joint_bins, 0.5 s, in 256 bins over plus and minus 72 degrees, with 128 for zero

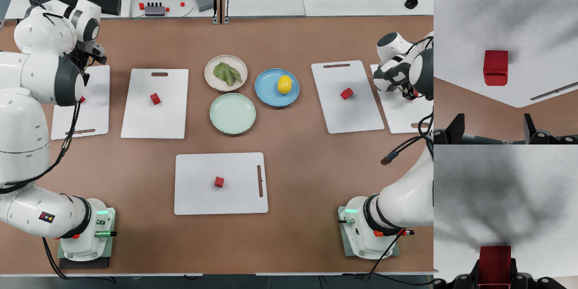R joints 2 41 -21 -110 -46 132 -48, 520 -840 34, -24 -68 -69, 95 -32 -1, 32. L joints -21 45 25 -88 13 93 37, 530 649 105, -58 46 -67, -63 -78 1, 67. Camera -92 26 1038, 36 1 -93, -1 -100 -1

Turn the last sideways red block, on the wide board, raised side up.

128 127 128 128 128 128 128 192 128 128 128 128 128 128 128 193
